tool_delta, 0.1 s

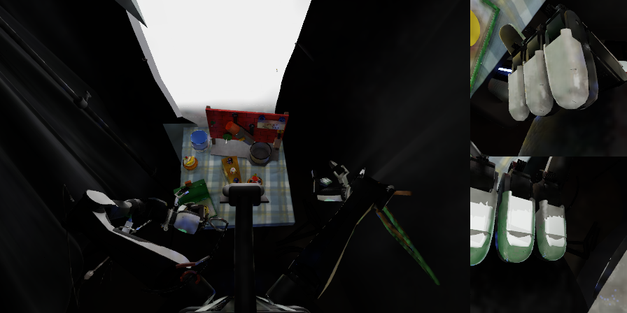R 346 931 436, 6 37 93, 72 -66 21, 60, tips 47 121 71, 59 41 84, 27 85 -5, 45 78 -12, 57 81 -32. L -158 1019 289, 18 94 29, 84 1 -54, 57, tips 35 -115 75, 39 -35 83, 18 -76 6, 34 -76 -8, 48 -75 -21. Camera 1076, -1 88 47, 100 1 0

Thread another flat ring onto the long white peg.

R500500500500500500503t500500500i500500500 L501502513499500500506t500500500i500499500
